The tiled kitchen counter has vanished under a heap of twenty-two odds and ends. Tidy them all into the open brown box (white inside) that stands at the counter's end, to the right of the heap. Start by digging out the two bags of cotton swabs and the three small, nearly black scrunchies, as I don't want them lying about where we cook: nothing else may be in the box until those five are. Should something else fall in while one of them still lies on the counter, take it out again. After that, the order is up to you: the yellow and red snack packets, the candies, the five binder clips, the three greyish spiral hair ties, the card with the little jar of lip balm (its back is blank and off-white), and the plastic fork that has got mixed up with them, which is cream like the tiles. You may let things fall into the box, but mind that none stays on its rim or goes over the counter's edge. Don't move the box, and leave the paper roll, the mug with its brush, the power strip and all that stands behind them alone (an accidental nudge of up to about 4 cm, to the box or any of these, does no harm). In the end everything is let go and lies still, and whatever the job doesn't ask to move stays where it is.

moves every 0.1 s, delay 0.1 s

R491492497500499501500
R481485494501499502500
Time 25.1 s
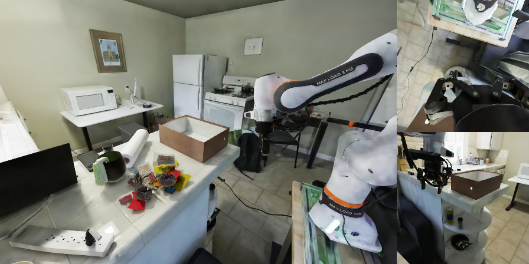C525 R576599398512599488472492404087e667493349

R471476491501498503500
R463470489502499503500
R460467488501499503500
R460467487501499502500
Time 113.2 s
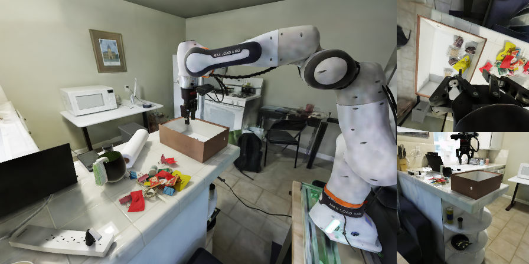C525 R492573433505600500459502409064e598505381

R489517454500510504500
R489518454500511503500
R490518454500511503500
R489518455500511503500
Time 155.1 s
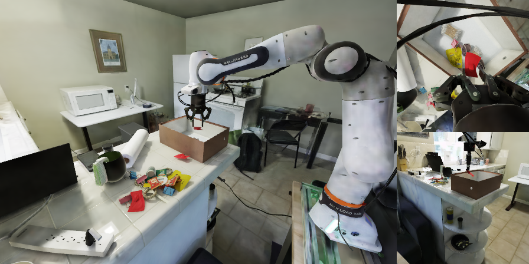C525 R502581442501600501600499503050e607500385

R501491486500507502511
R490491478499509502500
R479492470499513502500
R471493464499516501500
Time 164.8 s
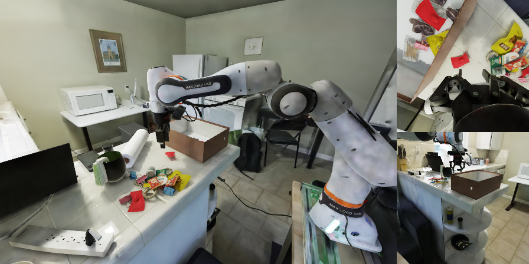C525 R462596418503600501489501401063e576529383

R503505497499503502500
R501506498499502502500
R501505498499502502500
R502505497
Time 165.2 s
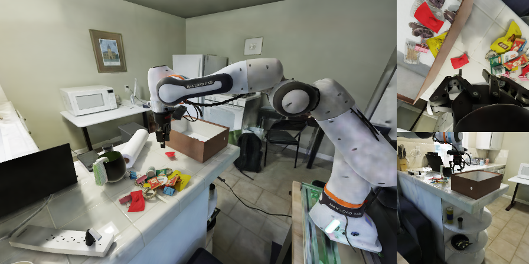C525 R463596418502600501486501401063e577527382

R503505497
R503505497
R502504498
R501502499
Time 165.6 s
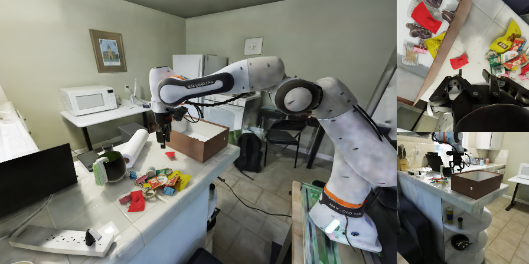C525 R463597417502600500484500401063e578525382

hold
hold
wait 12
R499502502500507502496
R500504503501515504500
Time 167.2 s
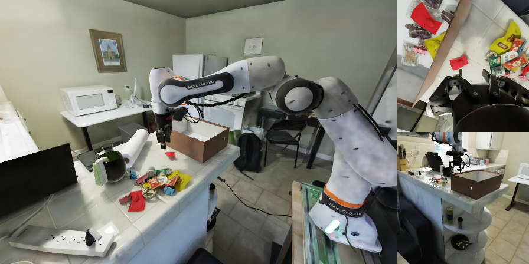C525 R463597417502600500484500401063e578525382

R501506503501521505500
R505507501501524504500
R508507499502525504500
R510506499502526504500
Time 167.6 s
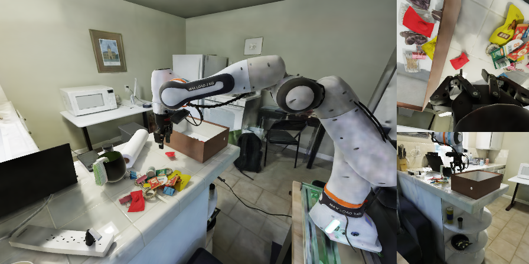C525 R461598418496600502465500406059e579523381

R511505498503526504500
R512505498503526503500
R512505498503526503500
R511506499503526503500
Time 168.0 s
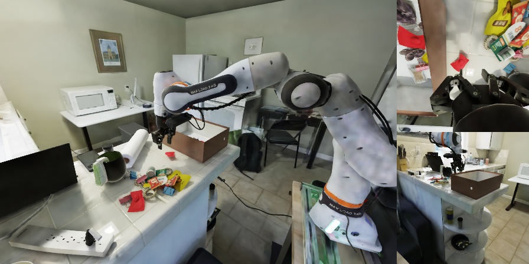C525 R462599419493600506441501419059e581520379

R511506500504526503500
R511507501505525502500
R511507501506525502500
R511507501506525502500
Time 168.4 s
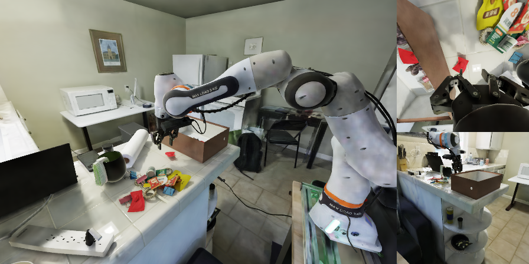C525 R462601419492599511422500438059e581518376

R510507501506525501500
R510507502507525501500
R511512505506522501500
R511518507506519500500
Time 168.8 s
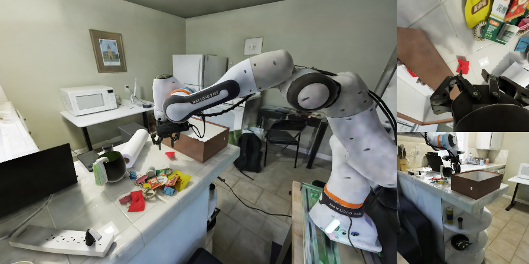C525 R463602419493598518408501460059e581518373

R511528510504512500500
R509533511503506499500
R507534511502503499500
R505532509
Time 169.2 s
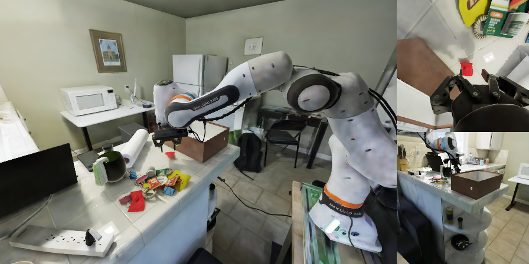C525 R465606421495598521404501472059e581518372

R504527507
R503522506
R503519505
R502515504
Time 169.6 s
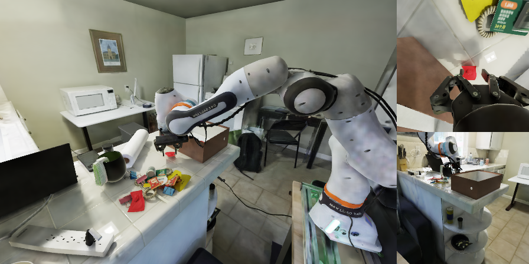C525 R466614423496598522404502473059e579520372

R502515504
R502515504
R502516504
R502515504501499500460
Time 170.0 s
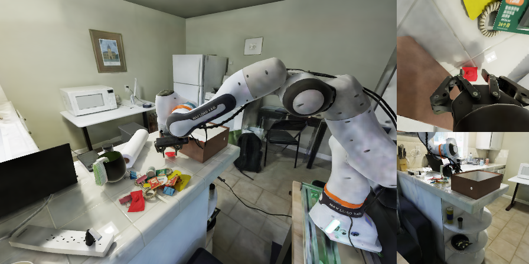C525 R466616424496598522404502473059e579521373

R502514503501499500460
R503511502501499499460
R503509502501499499460
R504509502501499499464
